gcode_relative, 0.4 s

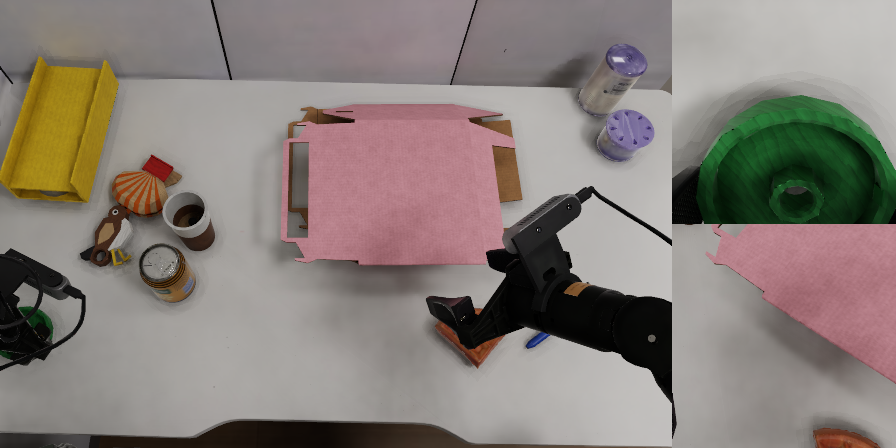R 224 -152 215, 44 55 -71, 62 -76 -20, 96. L 204 443 34, 2 1 -100, -47 -88 -2, 77. Camera 10 5 863, 40 -1 -91, 0 -100 1

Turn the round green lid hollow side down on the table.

T1 G91 G1 X-0.7 Y14.3 Z2.7 A6.4 B10.8 C-5.3 S96.3
T2 G91 G1 X41.3 Y-26.9 Z20.2 A4.7 B-12.3 C2.8 S65.6
